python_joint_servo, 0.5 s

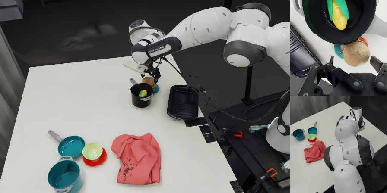R joints -25 49 -33 -84 19 119 91, 418 -546 72, -19 0 -98, 47 -88 -9, 88. Camera 786 352 866, -26 -68 -69, -93 36 0
arm.servo_j([-0.429, 0.858, -0.580, -1.459, 0.339, 2.072, 1.595])
arm.gripper.move(0.088)

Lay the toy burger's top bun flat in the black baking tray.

arm.servo_j([-0.451, 0.886, -0.560, -1.440, 0.359, 2.113, 1.580])
